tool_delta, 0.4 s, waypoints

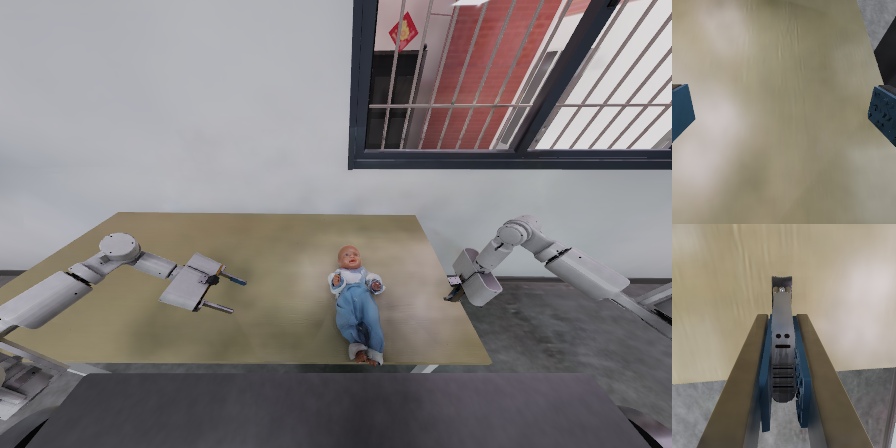R 427 650 363, -8 100 1, 8 0 100, 8. L -347 597 341, 76 65 -3, -4 0 -100, 94. Base. Camera 739, 0 64 77, 100 1 0

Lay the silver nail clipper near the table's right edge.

R500500500500500500492 L500500500500500500500 B521501500
